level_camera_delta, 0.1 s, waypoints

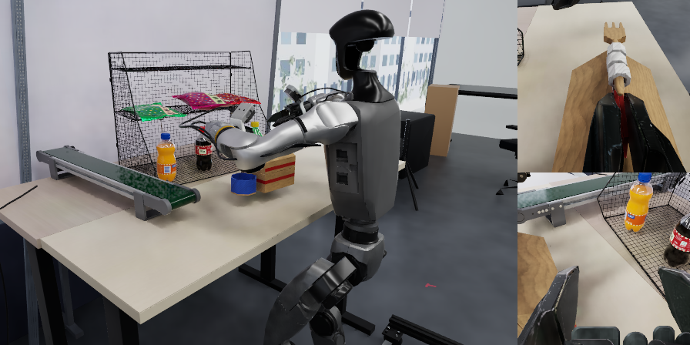R 48 245 1236, -91 34 -25, -28 -5 96, 56. L 10 270 1092, 69 29 67, 70 0 -72, 6. Camera 443, 0 32 95, 100 -1 0

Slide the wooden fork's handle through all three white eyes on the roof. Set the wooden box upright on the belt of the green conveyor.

R470500580499543507501 L470430510503479498494
